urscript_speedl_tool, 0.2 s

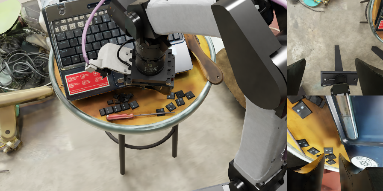R 48 684 414, -2 100 4, 6 -4 100, 23. L -359 396 323, -12 88 46, 97 0 26, 87. Camera 713, 0 87 50, 100 0 0

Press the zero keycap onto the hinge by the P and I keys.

speedl(in_tool([-0.001, -0.001, 0.003, 0.02, -0.01, 0.00]), a=5) # right
rq_move(189) # right
speedl(in_tool([0.000, 0.000, 0.000, 0.00, 0.00, 0.00]), a=5) # left
rq_move(0) # left
